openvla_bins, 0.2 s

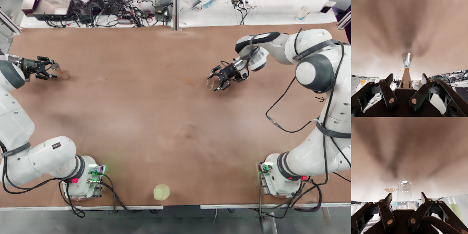R 219 -202 1138, -75 48 45, 35 87 -34, 85. L -737 -293 1141, 80 5 59, -21 -91 36, 85. Camera 1047, 0 -34 -94

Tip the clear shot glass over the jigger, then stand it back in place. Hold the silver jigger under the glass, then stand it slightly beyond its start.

127 128 129 128 127 127 253 128 128 128 127 127 128 255
